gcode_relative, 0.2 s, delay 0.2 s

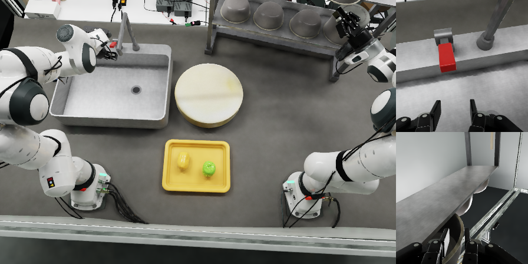R 623 -541 491, 62 71 33, -77 63 9, 26. L 581 465 198, 40 -13 -91, -18 -98 6, 45. Camera -190 7 1220, 35 0 -94, 4 -100 1

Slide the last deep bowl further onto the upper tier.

T1 G91 G1 X-1.8 Y5.5 Z17.1 A-2.8 B2.2 C-2.8 S26.5
T2 G91 G1 X3.0 Y-0.1 Z-2.0 A-0.2 B0.1 C0.0 S44.5
